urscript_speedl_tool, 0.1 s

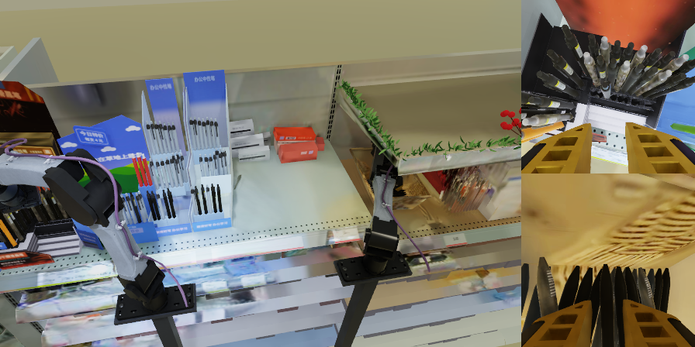R 565 966 1028, 54 79 -29, 6 -38 -92, 19. L -640 674 655, -23 83 51, 91 0 41, 22. Camera 1004, 0 66 76, 100 0 0

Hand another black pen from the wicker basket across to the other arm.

speedl(in_tool([0.001, -0.005, 0.001, 0.02, 0.01, 0.01]), a=5) # right
rq_move(201) # right
speedl(in_tool([0.000, 0.000, 0.000, 0.00, 0.00, 0.00]), a=5) # left
rq_move(197) # left
